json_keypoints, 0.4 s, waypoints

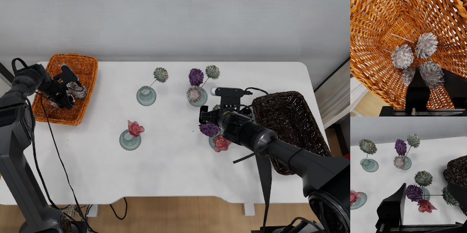R 364 -144 183, 58 -1 -81, -4 -100 -2, 99. L 463 415 60, 17 -6 -98, -71 -70 -9, 46. Camera 3 5 907, 43 0 -90, 2 -100 1
{"right": {"points": [294.1, -143.2, 280.0, 366.6, -84.5, 183.9, 361.7, -203.2, 181.2]}, "left": {"points": [442.4, 422.2, 178.0, 439.6, 392.5, 57.2, 486.8, 438.5, 62.9]}}

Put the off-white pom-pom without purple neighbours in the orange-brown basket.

{"right": {"points": [293.6, -145.2, 277.0, 365.7, -87.7, 179.7, 360.1, -207.4, 178.6]}, "left": {"points": [442.1, 422.1, 176.0, 445.5, 399.4, 55.8, 479.6, 432.6, 60.0]}}
